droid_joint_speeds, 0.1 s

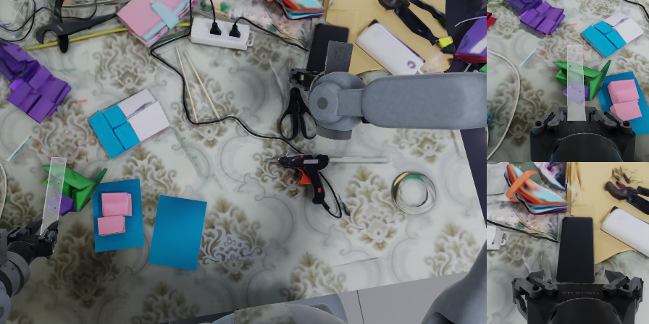R joints -143 -55 72 106 153 13 50, 527 -220 86, 47 -15 -87, -30 -95 0, 99. L joints 72 26 23 -129 -96 -1 -12, 309 382 91, 49 -12 -87, -24 -97 0, 29. Camera 152 13 1149, 20 -3 -98, -16 -99 0

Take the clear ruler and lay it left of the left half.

[-0.30, 0.23, 0.41, -0.04, -0.32, -0.17, 0.30, 0.02, 0.01, -0.16, 0.45, 0.07, -0.28, -0.57, -0.38, 0.84]
